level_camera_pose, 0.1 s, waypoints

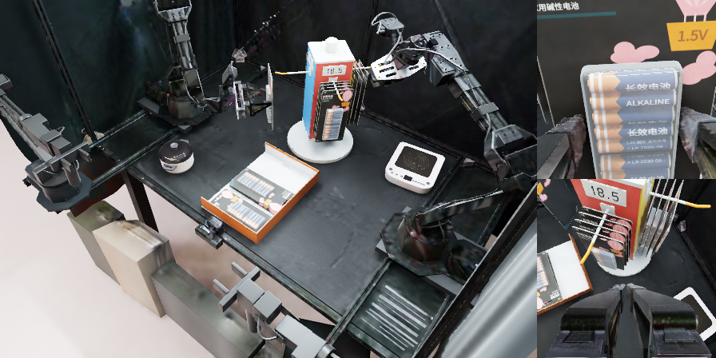R 286 608 918, -27 80 53, 89 0 45, 0. L -7 761 1067, 99 1 14, 14 2 -99, 50. Camera 963, 0 73 69, 100 0 0
R572652480473580553589500545000 L498690517599501514514502401050

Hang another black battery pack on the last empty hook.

R571652480473580553590501544000 L501690517599501514514502401037
